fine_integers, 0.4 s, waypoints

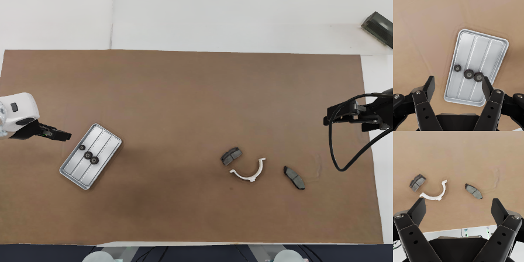R 548 -352 337, -8 0 -100, -15 -99 1, 88. L 542 453 162, -3 -3 -100, -32 -95 4, 73. Camera 472 11 764, 13 -2 -99, 1 -100 2
54805,-35190,33706,31283,-2406,-1256,8820,54195,45268,16176,30610,-5021,-433,7277

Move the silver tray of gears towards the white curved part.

54805,-35190,33706,31283,-2406,-1256,8820,53721,47570,2816,29288,-8335,-513,7224
